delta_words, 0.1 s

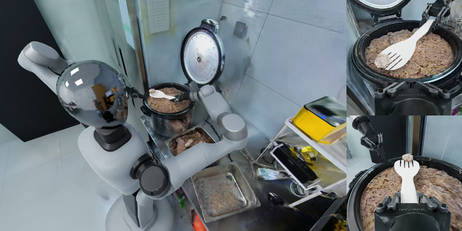R -11 714 842, -71 53 46, 55 1 84, 34. L -207 730 870, 79 60 12, 14 1 -99, 0. Camera 1019, 0 73 69, 100 0 0

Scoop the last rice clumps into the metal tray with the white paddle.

R right 17 up 3 near 14 tipaway 4 tipleft 5 close 34 L left 2 down 5 near 2 tipnear 1 tipleft 1
